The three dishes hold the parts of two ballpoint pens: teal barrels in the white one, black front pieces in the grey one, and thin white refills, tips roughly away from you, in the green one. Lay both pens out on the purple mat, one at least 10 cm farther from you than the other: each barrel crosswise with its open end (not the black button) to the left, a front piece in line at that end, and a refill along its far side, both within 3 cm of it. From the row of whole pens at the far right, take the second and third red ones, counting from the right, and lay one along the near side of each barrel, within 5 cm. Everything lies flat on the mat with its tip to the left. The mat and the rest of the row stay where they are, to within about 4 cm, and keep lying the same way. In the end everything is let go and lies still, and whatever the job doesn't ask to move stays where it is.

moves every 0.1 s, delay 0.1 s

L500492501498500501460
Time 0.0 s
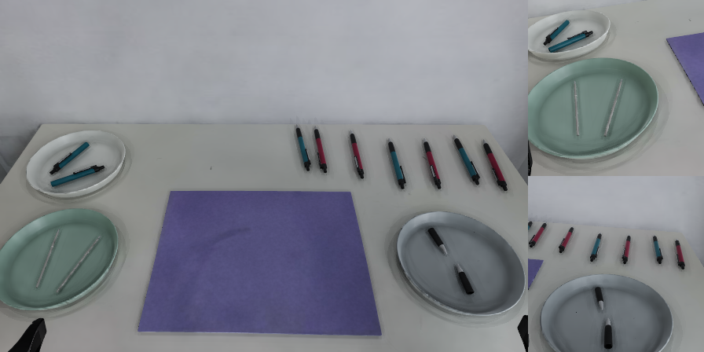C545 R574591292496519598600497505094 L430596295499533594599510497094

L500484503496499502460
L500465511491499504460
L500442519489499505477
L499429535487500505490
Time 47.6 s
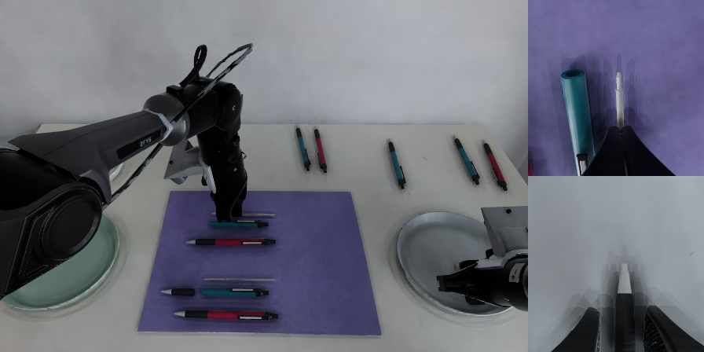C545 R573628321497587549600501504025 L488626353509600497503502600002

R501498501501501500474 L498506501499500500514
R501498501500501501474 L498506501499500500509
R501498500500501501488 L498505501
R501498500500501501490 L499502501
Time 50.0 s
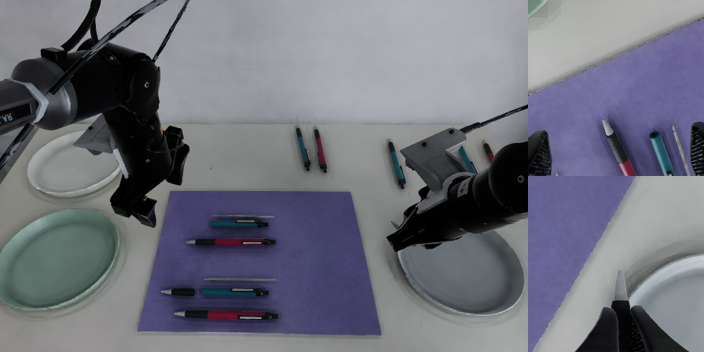C545 R546610329478591535584499554010 L459605341497600509537493593081

R414497513497455504490 L420488470504527522506
R413495511499455506490 L424489472503525522500
R413493510501455508490 L440493480501519518500
R412490509503455511490 L455497486500514515500
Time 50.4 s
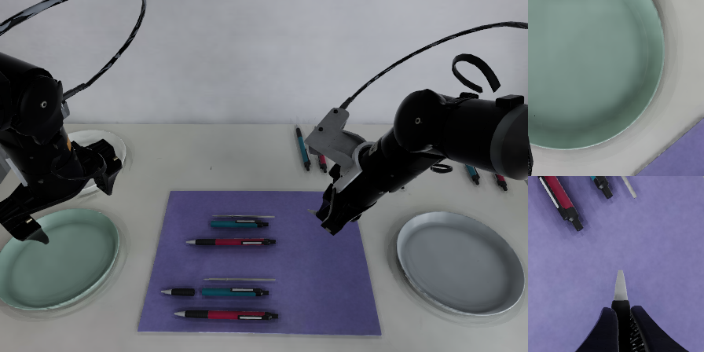C545 R520611337462591518547502588010 L435598331482597517562498578093

R418493507504463511490 L474502494500509510500
R423495504503470511490 L486505499499505506500
R441496499501482508490 L492507502499503504500
R456495496500490506490 L494507503499502504500
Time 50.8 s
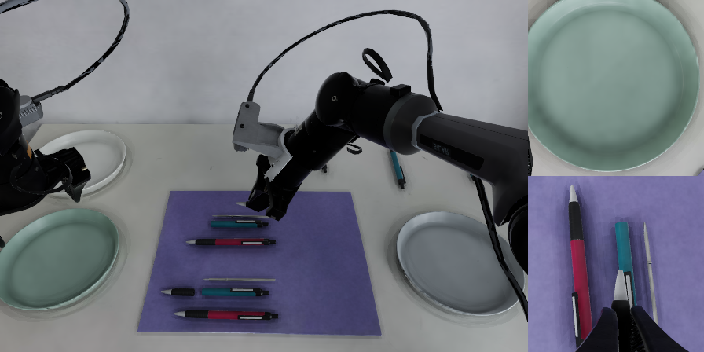C545 R495614344450587505510500600010 L427596328477595520568501573093

R474490492499496505490 L494507503499502504500
R486485492498498504490 L494508503499502504500
R492481492498499504490 L496507502499502503500
R492480492498499505490 L497506501
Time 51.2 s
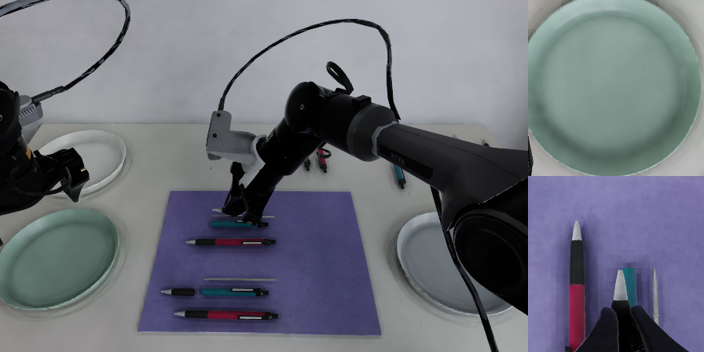C545 R488617345449586502503499600010 L426597329475595521569502572093

R493481491498500504490 L499505501
R494482491498500504490 L499504500
R494483492498500504490 L500502500
R495485494500499503490
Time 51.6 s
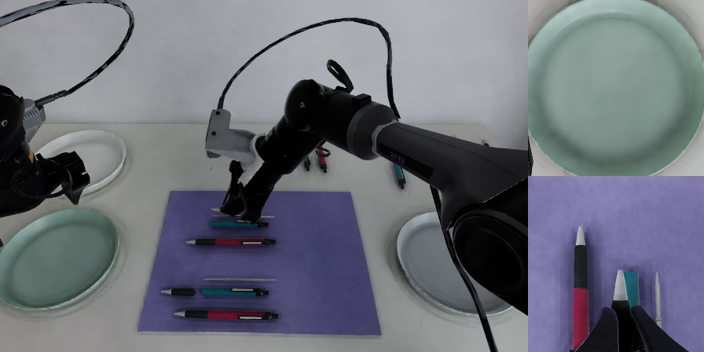C545 R487615344448585501504501600010 L426598329474595520570504571093

R497489496
R499494498
hold
hold
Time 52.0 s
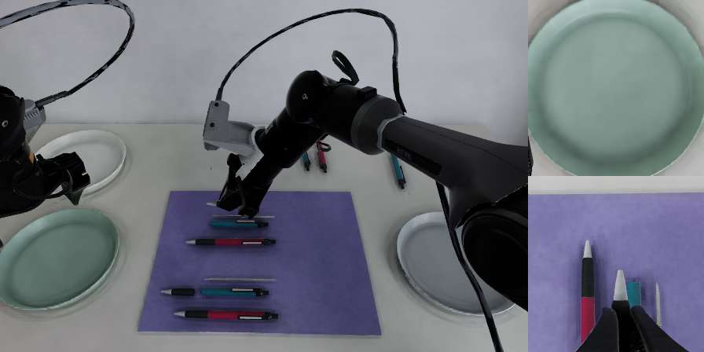C545 R486612343446584501503501600010 L426598329474595520570504571093

R500502500
R500502500
R500502500
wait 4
R495504501
R489506503
R477511506
R467517508
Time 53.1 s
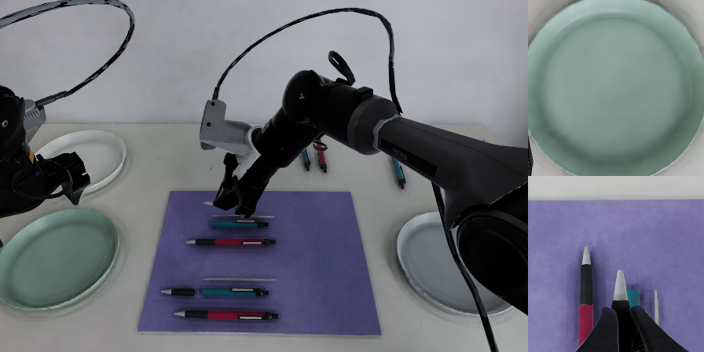C545 R484612344445584502503500600010 L426598329474595520570504571093

R465527509
R468533509
R479532507
R489527506
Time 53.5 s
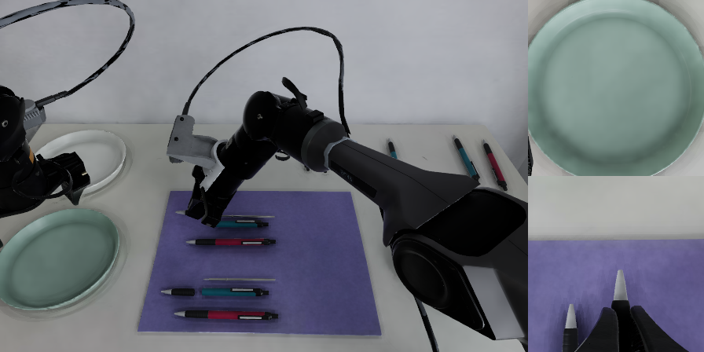C545 R472621345446584500502502600010 L426598329474595520570504571093

R497516507
R499507509503502501490
R499500509503502502490
R499498508503502502490
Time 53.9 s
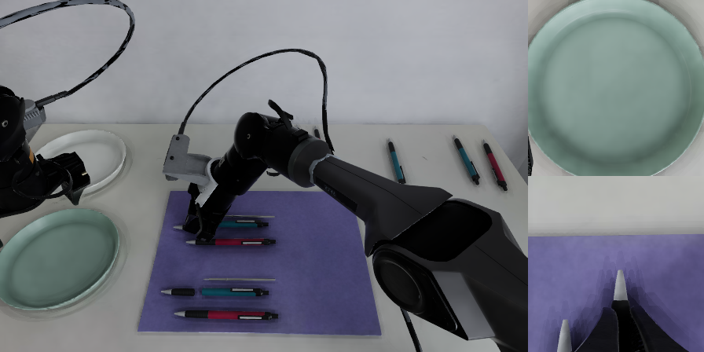C545 R471628345447585498502503600010 L426598329474595520570504571093

R500498506502502501514
R500498506502502501511
R500498505502502501507
R500498506
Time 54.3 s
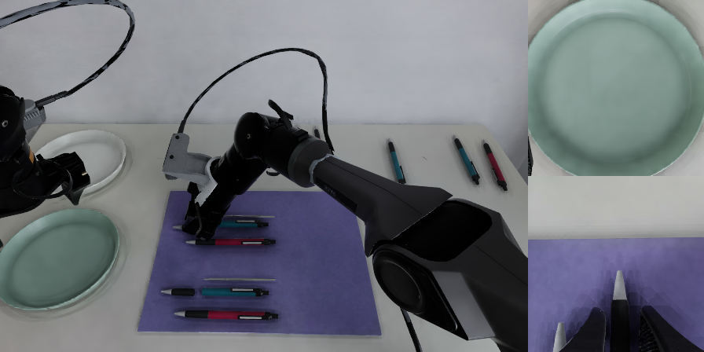C545 R471628346447585499502503600020 L426598329474595520570504571093

R501499505
R501498503
R501498502
R501498502
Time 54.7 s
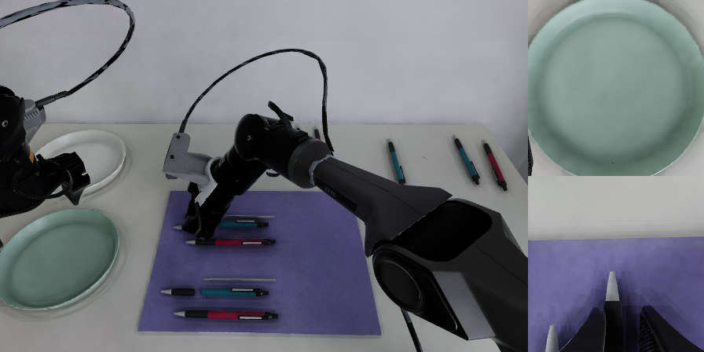C545 R470628347446584500503501600020 L426598329474595520570504571093

R501498501
R501498501
R501498501
R501498501
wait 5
R501492498
R503484496
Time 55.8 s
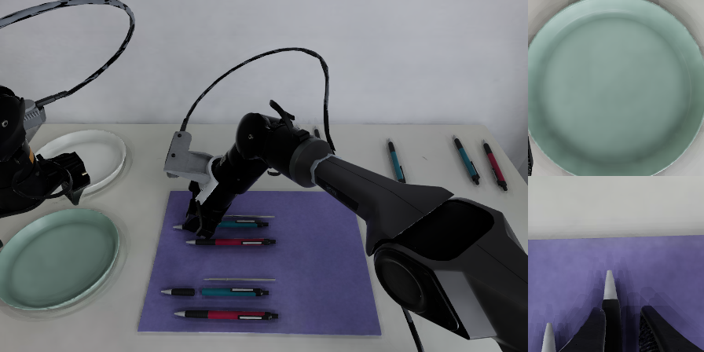C545 R471628347446584501504501600020 L426598329474595520570504571093

R513467490499500498500
R523456484497501497500
R546462477495503493540
R564473473493506490540
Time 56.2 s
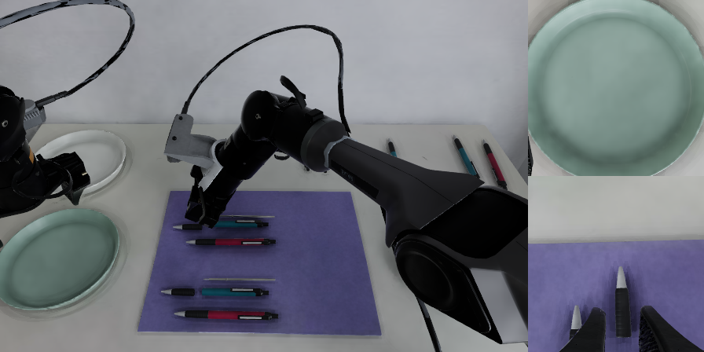C545 R475616344446584501504501600027 L426598329474595520570504571093

R576488472493508489540
R581497472493509488539
R581501472495510489526
R580501473496510490510
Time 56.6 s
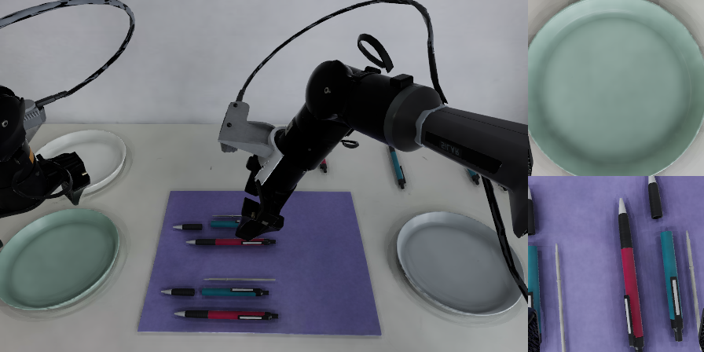C545 R499606334455589500513506599087 L426598329474595520570504571093

R579502474498511491500
R580503474499511492500
R575505476500512493500
R569507477500512493500
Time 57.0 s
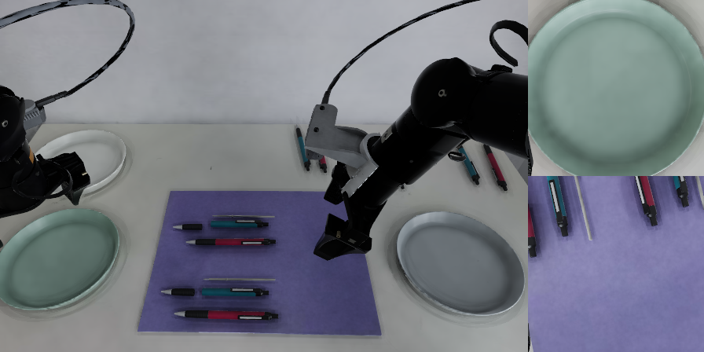C545 R525601324461592507527504596092 L426598329474595520570504571093

R552511483499510494500
R538513489498507495500
R521516495496503496500
R511518499495501496500
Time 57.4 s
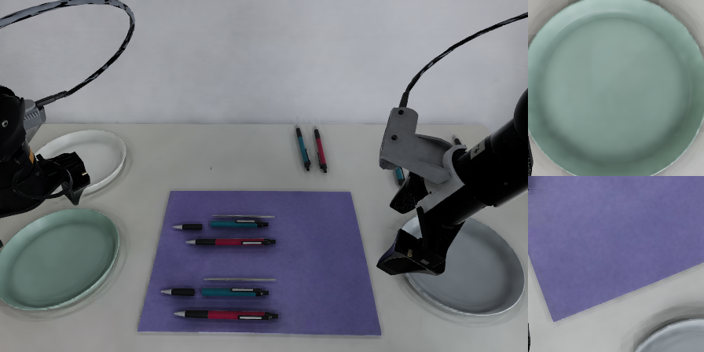C545 R541597317464592516539499592092 L426598329474595520570504571093

R505519500495499496500
R503520500494499496500
R503520500494499497500
R503519501494499497500
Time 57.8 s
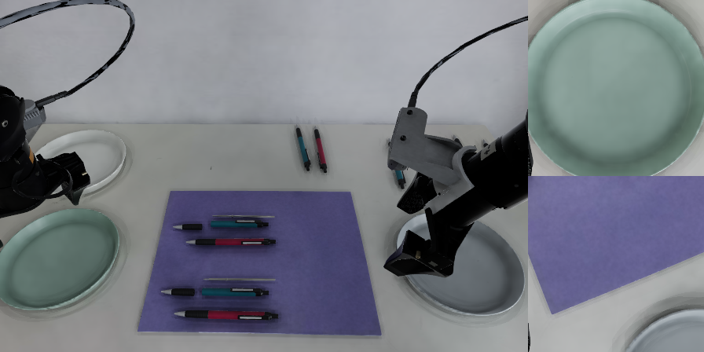C545 R542597317465592517539498592092 L426598329474595520570504571093

R502518501495499497500
R502514500496500498500
R501508500
R500503500
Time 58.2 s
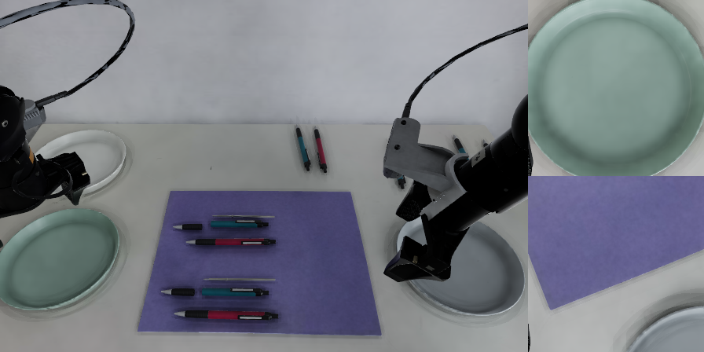C545 R543601317467593513539501592092 L426598329474595520570504571093

hold
hold
hold
hold
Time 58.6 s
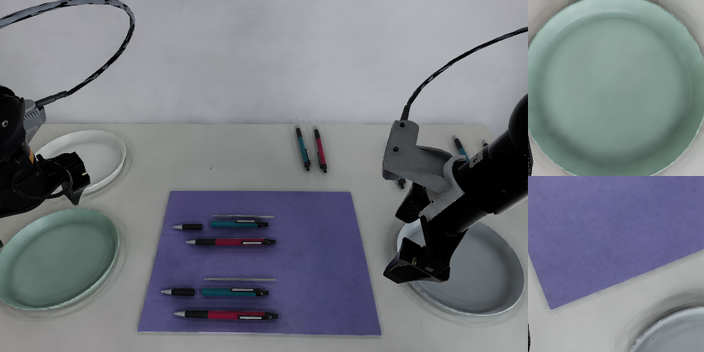C545 R543602317467594512539502592092 L426598329474595520570504571093

hold
hold
hold
hold
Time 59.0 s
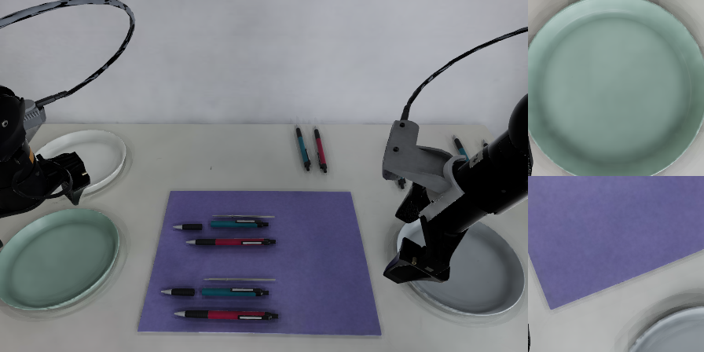C545 R543602317467594512539502592092 L426598329474595520570504571093

hold
hold
hold
hold
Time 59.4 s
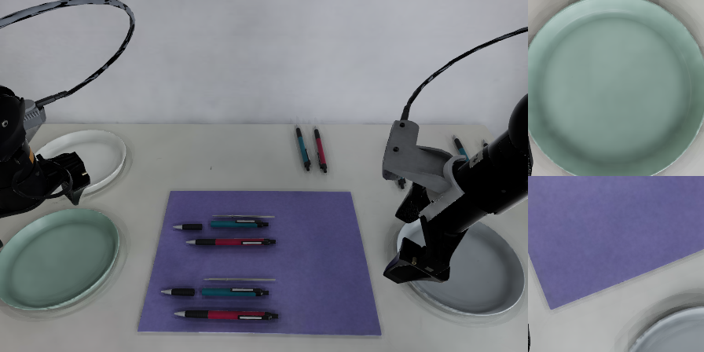C545 R543602317467594512539502592092 L426598329474595520570504571093

hold
hold
hold
hold
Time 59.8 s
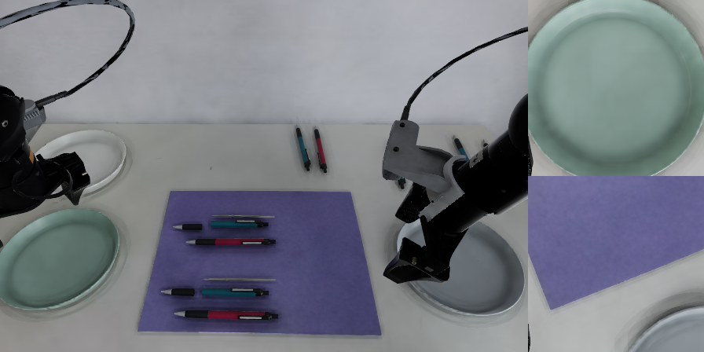C545 R543602317467594512539502592092 L426598329474595520570504571093

done
